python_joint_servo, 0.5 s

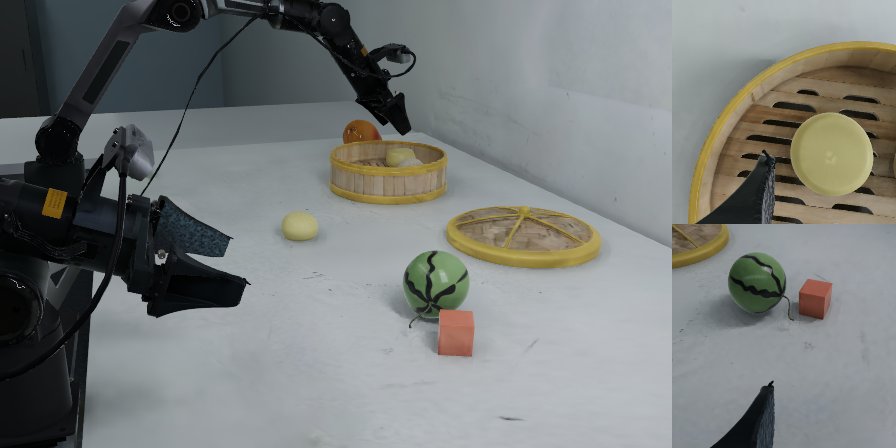R joints 2 0 1 -5 24 8, 175 -305 126, 93 -2 -37, -3 -100 -3, 100. L joints 0 127 -115 -3 46 3, 583 287 122, 56 -2 -83, -4 -100 0, 95. Camera 106 -856 356, 29 90 -33, 95 -30 0
right.servo_j([0.030, 0.008, 0.020, -0.094, 0.420, 0.131])
right.gripper.move(0.100)
left.servo_j([-0.002, 2.221, -2.001, -0.055, 0.808, 0.048])
left.gripper.move(0.095)

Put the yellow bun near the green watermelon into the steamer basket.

left.servo_j([-0.102, 2.161, -1.880, 0.020, 0.784, -0.098])
left.gripper.move(0.096)
